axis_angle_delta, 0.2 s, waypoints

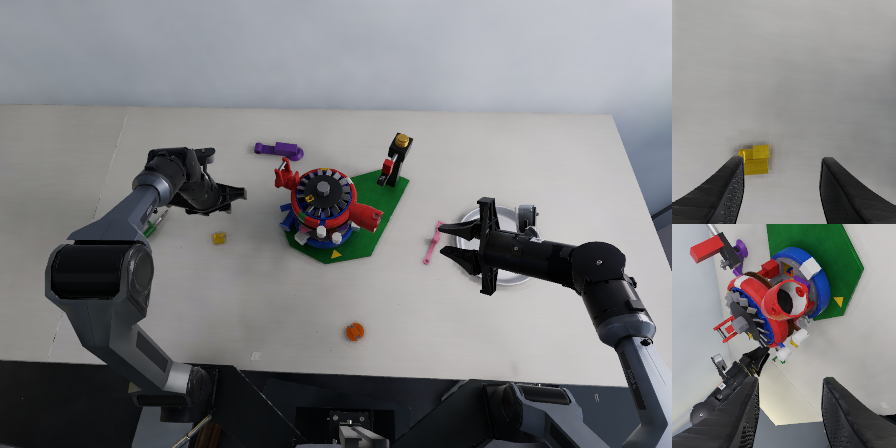R 253 -155 244, 41 71 -57, -67 -19 -71, 35. L 366 307 97, 13 -4 -99, 13 -99 5, 42. Camera -17 24 871, 42 2 -91, 5 -100 0

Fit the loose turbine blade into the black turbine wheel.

right position: 0.0 0.0 0.0; rotation: -0.07 0.86 0.50 0.1; gripper: 3.5
left position: -2.3 1.7 -3.9; rotation: 0.21 0.88 0.43 8.6; gripper: 4.3
